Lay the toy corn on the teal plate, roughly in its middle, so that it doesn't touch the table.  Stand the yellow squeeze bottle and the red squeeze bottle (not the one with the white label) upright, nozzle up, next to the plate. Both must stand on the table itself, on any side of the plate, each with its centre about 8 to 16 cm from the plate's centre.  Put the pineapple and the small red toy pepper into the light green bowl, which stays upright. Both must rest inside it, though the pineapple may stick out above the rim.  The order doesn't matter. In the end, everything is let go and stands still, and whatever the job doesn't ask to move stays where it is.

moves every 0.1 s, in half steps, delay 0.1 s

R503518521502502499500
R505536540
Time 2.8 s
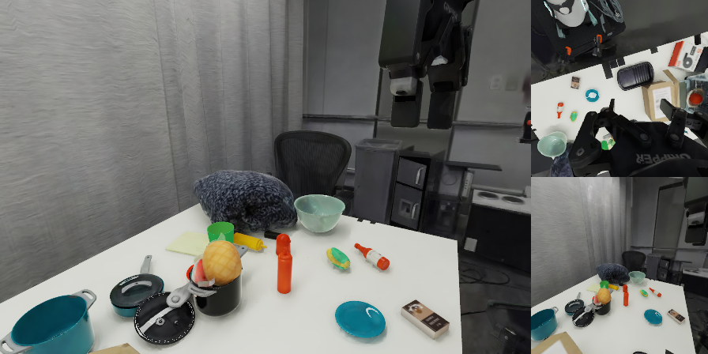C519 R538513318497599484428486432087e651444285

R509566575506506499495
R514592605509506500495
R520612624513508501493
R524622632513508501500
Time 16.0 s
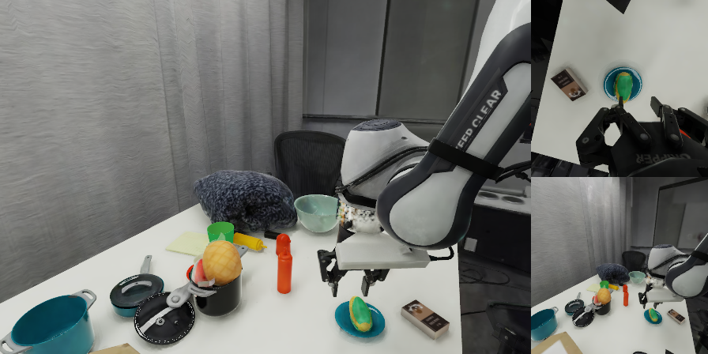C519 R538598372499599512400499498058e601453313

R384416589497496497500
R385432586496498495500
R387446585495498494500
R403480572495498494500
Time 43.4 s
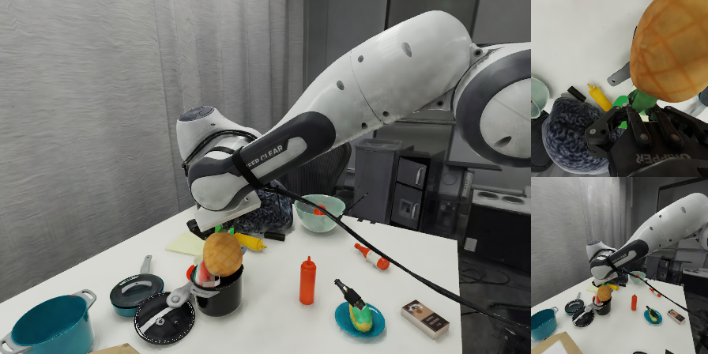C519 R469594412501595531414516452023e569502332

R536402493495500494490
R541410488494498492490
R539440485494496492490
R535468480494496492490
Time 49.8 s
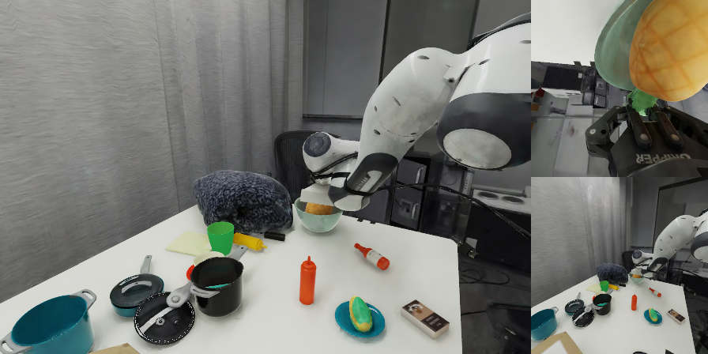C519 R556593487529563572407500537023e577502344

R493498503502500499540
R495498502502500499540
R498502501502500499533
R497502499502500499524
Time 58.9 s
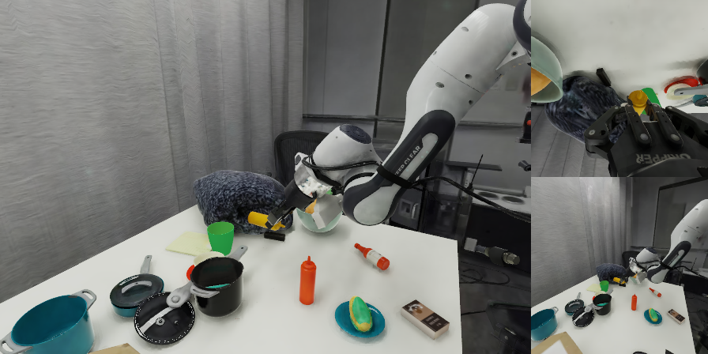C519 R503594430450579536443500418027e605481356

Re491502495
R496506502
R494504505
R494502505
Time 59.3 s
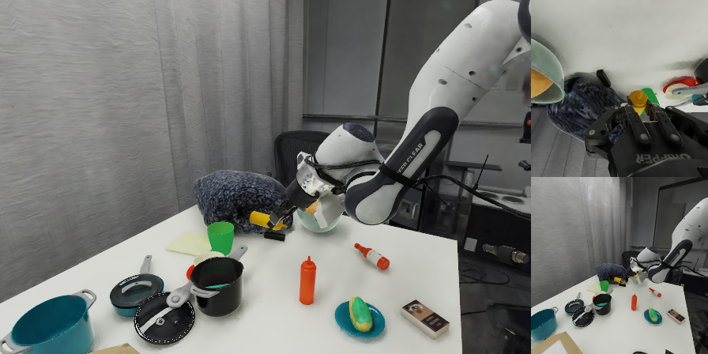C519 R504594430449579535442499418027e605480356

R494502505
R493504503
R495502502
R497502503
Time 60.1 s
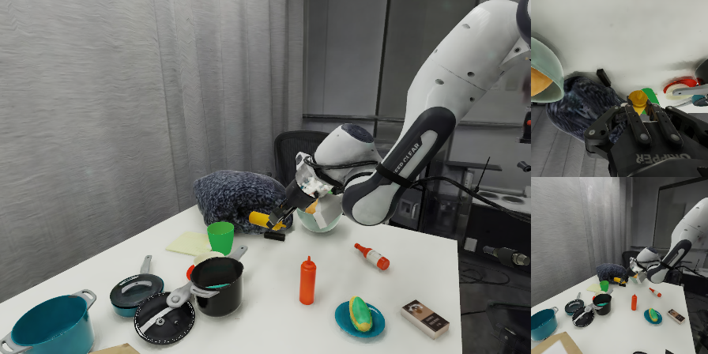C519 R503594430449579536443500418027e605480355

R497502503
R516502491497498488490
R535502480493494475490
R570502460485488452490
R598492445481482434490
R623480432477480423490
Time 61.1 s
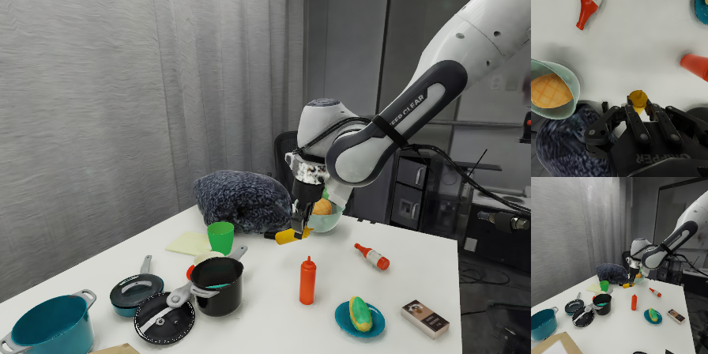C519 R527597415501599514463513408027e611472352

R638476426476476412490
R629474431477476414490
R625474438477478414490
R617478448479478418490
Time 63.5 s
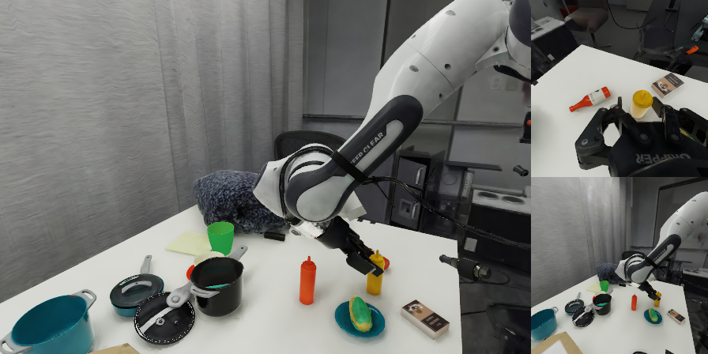C519 R565603394577564501497506400062e594483351

R504496498
R504496498
R504496498
R504496498
R504496498
R502496499
R487478499
R473460499
R453426497
R437398495
R441382491498500501519
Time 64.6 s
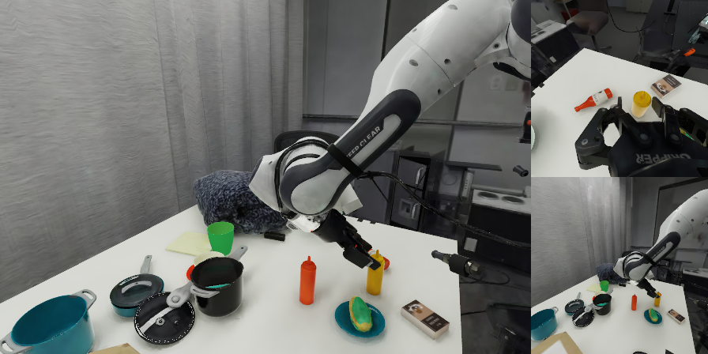C519 R561595395578563503497508400062e594482349

R451376489495500502519
R468396488493500503523
R481416487493502503514
R490452487492502501505
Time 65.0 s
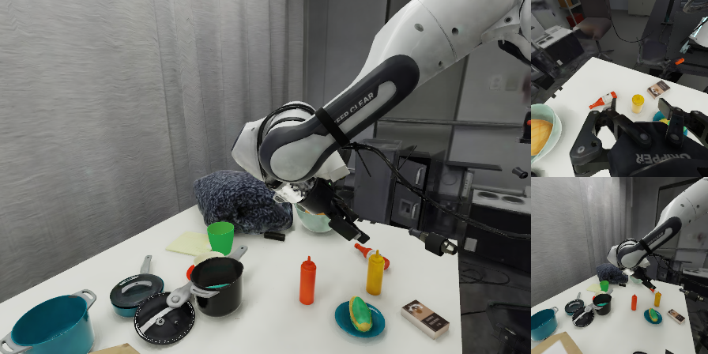C519 R555578396578563504498510400088e593478345

R494480487492502501500
R496498486490500502500
R496504486490500502500
R496504486490502502500
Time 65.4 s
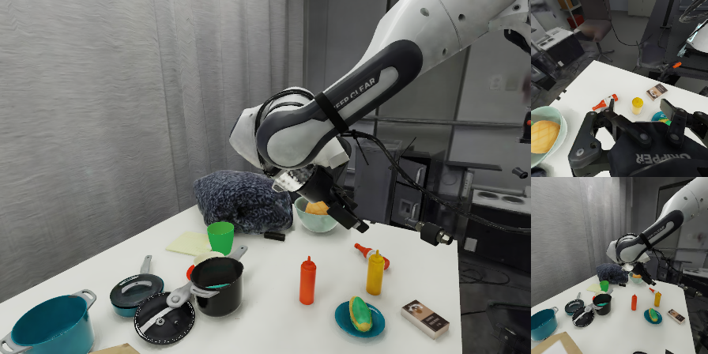C519 R555575396578562504498509400087e594476344

R496504486492502501500
R498504490495502502500
R498502495
hold
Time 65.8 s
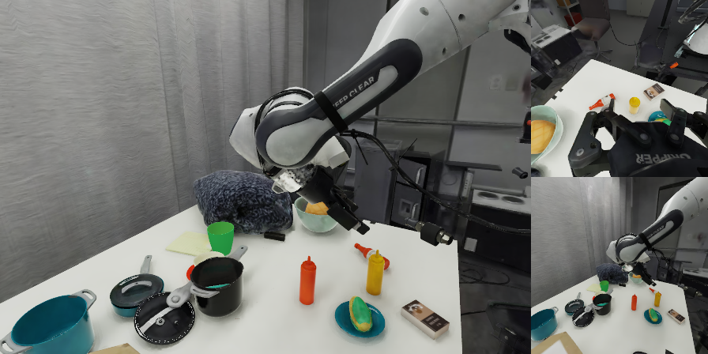C519 R555575394578563502497506400087e594476344

hold
hold
hold
hold
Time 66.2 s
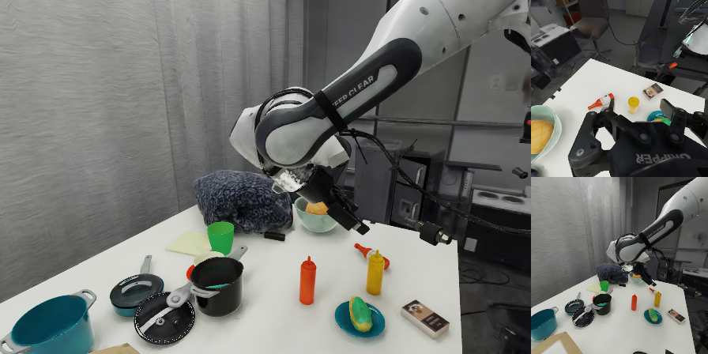C519 R555575394577563501497506400087e594476344

hold
hold
hold
hold
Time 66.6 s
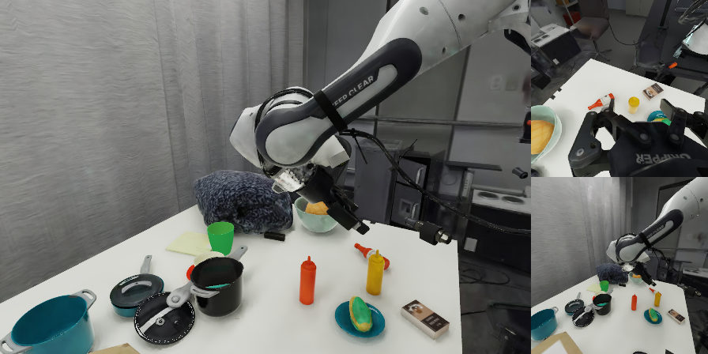C519 R555575394577563501497506400087e594476344

hold
hold
hold
hold
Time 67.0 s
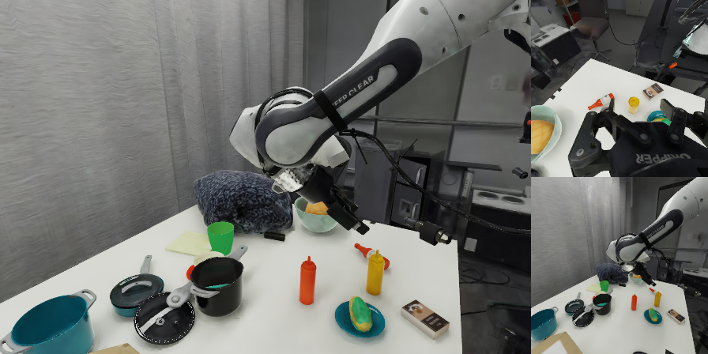C519 R555575394577563501497506400087e594476344

hold
hold
hold
hold
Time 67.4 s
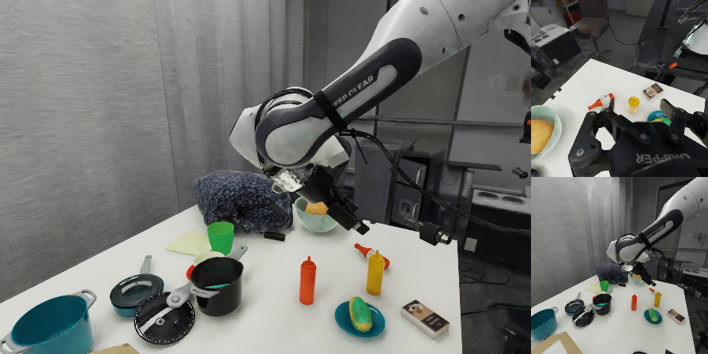C519 R555575394577563501497506400087e594476344

done
